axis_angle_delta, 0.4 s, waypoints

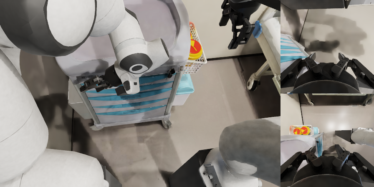R 330 -256 308, 0 0 -100, -100 3 0, 85. L 332 195 80, -4 83 -56, -39 50 77, 85. Camera -70 58 769, 46 -6 -88, -13 -99 0

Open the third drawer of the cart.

left position: 0.0 -3.4 -9.5; rotation: 0.46 0.23 -0.86 32.5; gripper: 8.0
